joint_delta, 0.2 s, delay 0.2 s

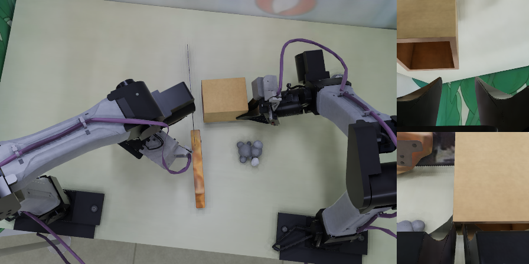R joints 14 105 51 -28 -73 -79, 251 -94 49, -18 94 -29, 98 18 -5, 7. L joints -53 91 72 -80 -15 64, 195 175 132, 12 27 -96, -88 47 2, 41. Camera 11 -20 978, 20 2 -98, 11 -99 0

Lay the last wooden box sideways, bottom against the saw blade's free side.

R507499494536506521493 L497503493509492490499
